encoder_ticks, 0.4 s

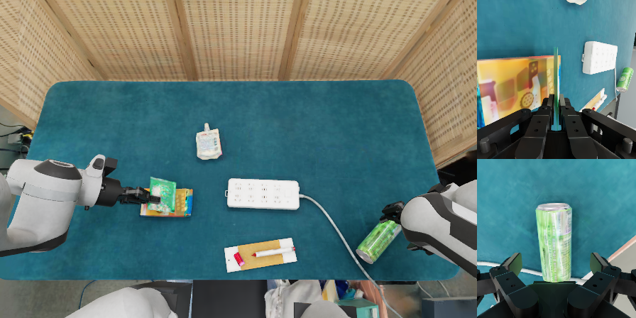R joints 4 -16 -45 -164 -16 142 -24, 257 -429 100, -11 11 -99, -71 -70 0, 85. L joints 34 3 -7 -158 -52 121 23, 307 255 88, 3 -75 -66, 5 -66 75, 6. Camera 146 -6 854, 37 3 -93, 7 -100 0
2096,1867,1540,182,1866,3666,1770,85,2435,2078,1971,254,1451,3428,2306,6

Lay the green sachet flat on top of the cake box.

2113,1895,1536,177,1871,3708,1765,85,2436,2091,1972,263,1446,3437,2322,0
